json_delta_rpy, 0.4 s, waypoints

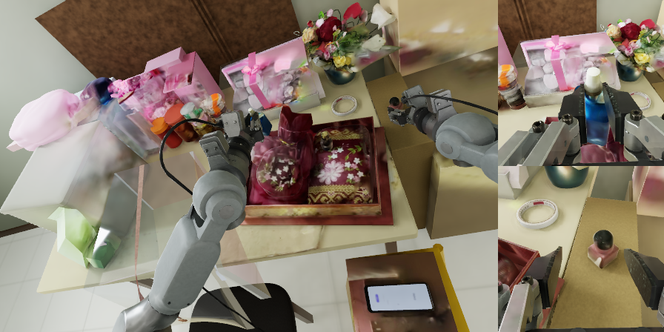R 803 -206 117, 85 16 -50, 19 -98 0, 58. L 696 161 354, 93 -11 -35, -11 -99 1, 15. Camera 147 -38 862, 59 32 -75, -2 -92 -40

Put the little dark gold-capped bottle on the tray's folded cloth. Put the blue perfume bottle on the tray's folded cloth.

{"right": {"position": {"x": 15.7, "y": -16.3, "z": -28.0}, "rotation": {"roll": 0.0, "pitch": 0.1, "yaw": -0.7}, "grip": 0.57}, "left": {"position": {"x": -12.0, "y": -99.8, "z": -80.0}, "rotation": {"roll": 0.9, "pitch": 5.5, "yaw": 1.5}, "grip": 0.00}}
